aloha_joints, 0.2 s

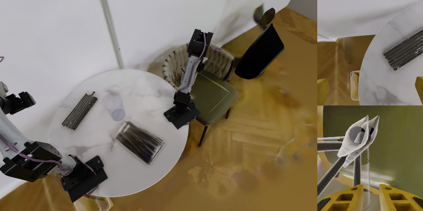R joints -58 124 72 -29 3 16, 207 -654 -60, 4 -16 -99, -96 -27 1, 17. L joints 13 78 98 -84 5 11, 274 355 301, 45 1 -89, 2 -100 -1, 94. Camera -321 77 877, 41 -30 -86, -58 -81 0
[0.224, 1.353, 1.702, -1.460, 0.089, 0.186, 1.00, -1.010, 2.169, 1.256, -0.500, 0.057, 0.283, 0.18]

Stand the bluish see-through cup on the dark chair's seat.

[0.224, 1.353, 1.702, -1.460, 0.089, 0.186, 1.00, -1.008, 1.968, 1.389, -0.812, 0.059, 0.264, 0.18]
